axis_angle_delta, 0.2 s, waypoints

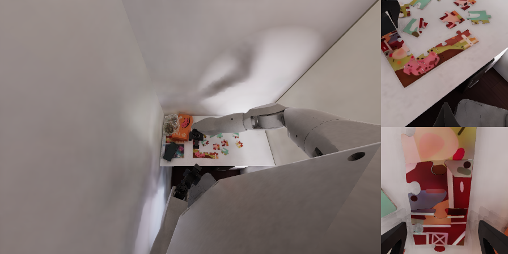R 434 -243 21, -1 0 -100, 64 77 -1, 66. L 238 -92 136, 20 -75 -63, -97 -25 -1, 0. Base. Head -38 65. Camera 183 7 983, 35 -27 -90, -62 -79 0

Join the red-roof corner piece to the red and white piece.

right position: -1.1 -0.5 2.1; rotation: 0.14 0.02 0.99 6.1; gripper: 6.7
left position: 0.0 0.0 0.0; rotation: 0.97 0.24 0.01 0.1
base: 0.0 0.0 0.0
